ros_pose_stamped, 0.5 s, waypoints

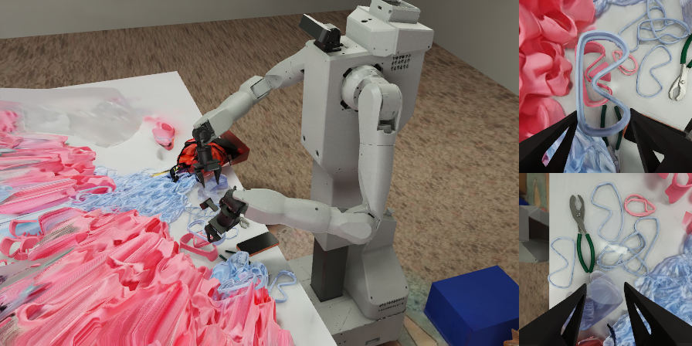R 501 -164 110, -4 35 -93, 100 8 -2, 57. L 558 144 106, 24 -34 -91, -83 -56 -1, 77. Camera 875 1506 1325, -27 -78 -56, -94 33 0
right_pose: {position: {x: 0.5010, y: -0.1644, z: 0.1098}, orientation: {x: -0.668, y: -0.721, z: -0.117, w: 0.139}}
right_gripper: {position: 0.0568}
left_pose: {position: {x: 0.5581, y: 0.1441, z: 0.1061}, orientation: {x: 0.861, y: -0.461, z: 0.191, w: 0.094}}
left_gripper: {position: 0.0771}

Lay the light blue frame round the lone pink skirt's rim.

right_pose: {position: {x: 0.5133, y: -0.1473, z: 0.1143}, orientation: {x: -0.646, y: -0.741, z: -0.117, w: 0.140}}
right_gripper: {position: 0.0537}
left_pose: {position: {x: 0.5799, y: 0.1319, z: 0.0924}, orientation: {x: 0.894, y: -0.393, z: 0.198, w: 0.087}}
left_gripper: {position: 0.0730}
